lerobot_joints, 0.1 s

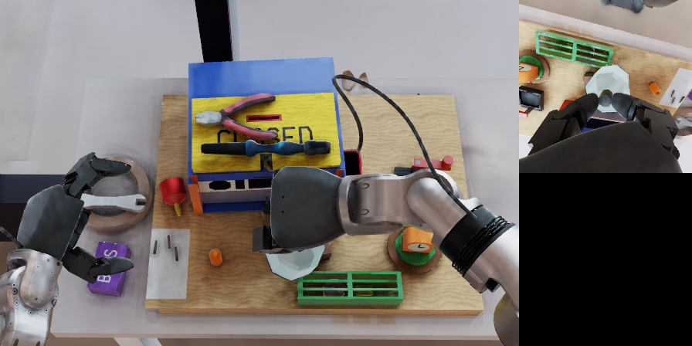R joints -72 -45 68 15 -33 -45 2, 292 -23 147, 11 -1 -99, -26 97 -3, 15, tips -11 65 125, -11 89 123, -47 34 57. L joints -2 47 -1 -6 -2 4 -4, 313 181 148, 24 -88 -41, 92 7 38, 95, tips 36 23 118, 36 134 125, 51 33 44. Camera 3 2 892, 45 3 -89, 4 -100 -1
{"right_j1.pos": -72.0, "right_j2.pos": -45.2, "right_j3.pos": 67.9, "right_j4.pos": 15.2, "right_j5.pos": -33.5, "right_j6.pos": -45.2, "right_j7.pos": 1.7, "right_grip.pos": 16, "right_thumb_x.pos": -10.7, "right_thumb_y.pos": 65.5, "right_thumb_z.pos": 125.0, "right_index_x.pos": -10.7, "right_index_y.pos": 88.9, "right_index_z.pos": 122.8, "right_middle_x.pos": -47.3, "right_middle_y.pos": 34.2, "right_middle_z.pos": 56.8, "left_j1.pos": -2.1, "left_j2.pos": 46.8, "left_j3.pos": -0.8, "left_j4.pos": -5.8, "left_j5.pos": -1.5, "left_j6.pos": 3.5, "left_j7.pos": -4.5, "left_grip.pos": 100, "left_thumb_x.pos": 35.7, "left_thumb_y.pos": 23.0, "left_thumb_z.pos": 118.0, "left_index_x.pos": 36.0, "left_index_y.pos": 133.8, "left_index_z.pos": 124.6, "left_middle_x.pos": 51.0, "left_middle_y.pos": 33.2, "left_middle_z.pos": 44.3}

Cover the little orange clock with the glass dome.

{"right_j1.pos": -69.3, "right_j2.pos": -58.6, "right_j3.pos": 63.4, "right_j4.pos": 7.4, "right_j5.pos": -24.9, "right_j6.pos": -39.4, "right_j7.pos": 7.1, "right_grip.pos": 0, "right_thumb_x.pos": -10.6, "right_thumb_y.pos": 66.2, "right_thumb_z.pos": 124.6, "right_index_x.pos": -10.9, "right_index_y.pos": 89.7, "right_index_z.pos": 123.0, "right_middle_x.pos": -47.3, "right_middle_y.pos": 34.2, "right_middle_z.pos": 56.8, "left_j1.pos": -2.1, "left_j2.pos": 46.8, "left_j3.pos": -0.8, "left_j4.pos": -5.8, "left_j5.pos": -1.5, "left_j6.pos": 3.5, "left_j7.pos": -4.5, "left_grip.pos": 100, "left_thumb_x.pos": 35.7, "left_thumb_y.pos": 23.0, "left_thumb_z.pos": 118.0, "left_index_x.pos": 36.0, "left_index_y.pos": 133.8, "left_index_z.pos": 124.6, "left_middle_x.pos": 51.0, "left_middle_y.pos": 33.2, "left_middle_z.pos": 44.3}
